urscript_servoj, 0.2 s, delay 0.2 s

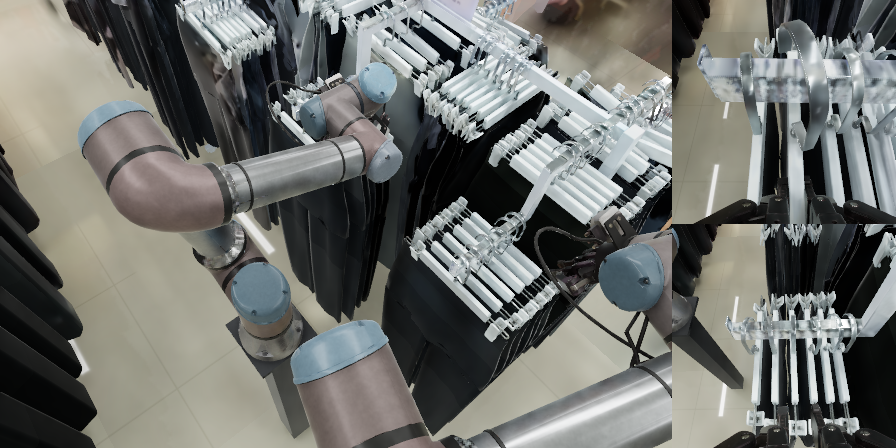R joints 73 -103 98 -76 -63 -289, 417 -116 1322, 0 47 -88, 100 1 0, 21. L joints 88 -103 122 -108 -61 -271, 380 497 1179, 0 47 -88, 100 0 0, 13. Camera -163 -208 2127, 34 43 -84, 79 -62 0
servoj([1.2660, -1.7929, 1.7180, -1.3319, -1.0973, -5.0495]) # right
rq_move(194) # right
servoj([1.5326, -1.8003, 2.1277, -1.8879, -1.0730, -4.7344]) # left
rq_move(217) # left

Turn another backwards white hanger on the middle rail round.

rq_move(196) # right
servoj([1.5463, -1.7932, 2.1267, -1.9011, -1.0728, -4.7209]) # left
rq_move(255) # left
